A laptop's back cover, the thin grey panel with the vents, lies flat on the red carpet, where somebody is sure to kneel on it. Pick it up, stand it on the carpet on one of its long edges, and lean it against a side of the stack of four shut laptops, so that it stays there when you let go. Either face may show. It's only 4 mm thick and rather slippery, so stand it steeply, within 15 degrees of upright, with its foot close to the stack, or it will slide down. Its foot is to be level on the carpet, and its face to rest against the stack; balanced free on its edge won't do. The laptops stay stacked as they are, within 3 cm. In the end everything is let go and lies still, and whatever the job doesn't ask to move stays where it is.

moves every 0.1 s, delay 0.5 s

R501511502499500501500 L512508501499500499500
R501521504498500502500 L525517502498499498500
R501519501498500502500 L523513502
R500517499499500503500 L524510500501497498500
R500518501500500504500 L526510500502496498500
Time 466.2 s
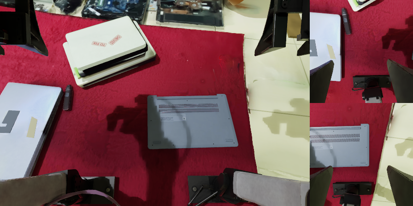C566 R567564309497587549600502503087 L431569307502587549600496502087

R500523501499499504500 L533516499501497497500
R500524501499499505500 L534519500500496496500
R499524501500499505500 L533519500500495496500
R499524500500499504500 L532519501500494496500
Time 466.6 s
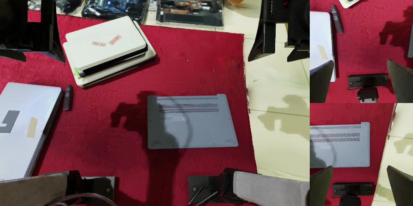C566 R567572310496589545600504502087 L438576308506590543600494500087

R498524500500498504500 L532519501500494496500
R499523500500498504500 L532520501500495496500
R500523500500498505500 L532520501500495496500
R499524501499498505500 L531522502500495496500
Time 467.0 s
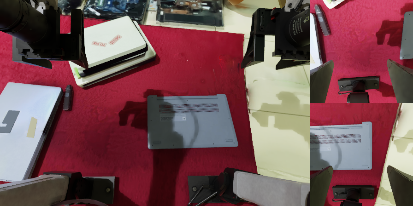C566 R568581312493590542600507501087 L449583308509591541600491500087

R499525502499498505500 L531524503499495497500
R499527502498498505500 L531527503498495497500
R499530502497498505500 L531529503497495497500
R499532502497498505500 L530531503497495497500
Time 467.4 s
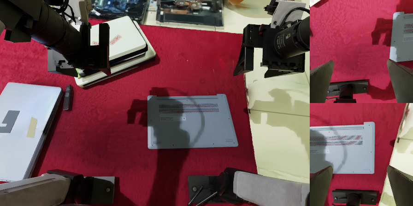C566 R568592313490591540599511500087 L461592309512591539599487502087

R499532502497498505500 L529531503497496497500
R499532501497498505500 L529531502497496497500
R499532501497498505500 L528532502497496496500
R499531501496498506500 L528533502497496496500
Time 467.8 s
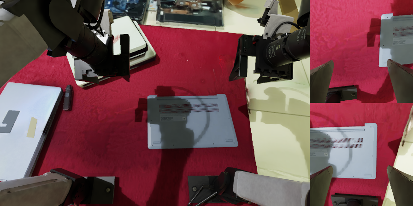C566 R569601314486591538599515500087 L472601309515591538598482503087

R499531501496498506500 L528534501497497496500
R499531502497498506500 L528534500497497496500
R498528500498498505500 L525531499496498496500
R498521499498499504500 L519523499497498497500
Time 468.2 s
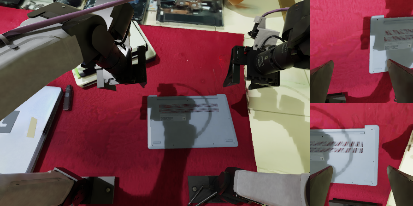C566 R569611315483592535598518500087 L482612310518592535598479506087

R498517499499499504500 L516519499498498497500
R499515501499499504500 L515516500499498497500
R499514500499499504500 L513516499498499497500
R499513500499499503500 L511515499498499498500
